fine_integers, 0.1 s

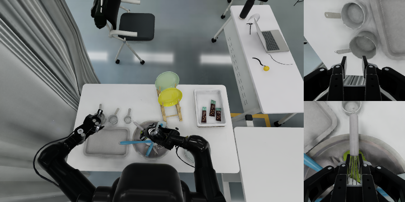R 387 61 84, 30 36 -89, 77 -64 0, 19. L 443 358 166, 45 14 -88, -85 37 -38, 30. Camera 75 -9 1268, 41 2 -91, 4 -100 -1
38743,6058,8410,-26002,-12118,-6419,1938,44258,35813,16607,-15293,21851,-2037,3038

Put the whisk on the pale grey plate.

38750,6069,10282,-26002,-12118,-6419,0,44248,35794,16605,-15302,21839,-2027,2992
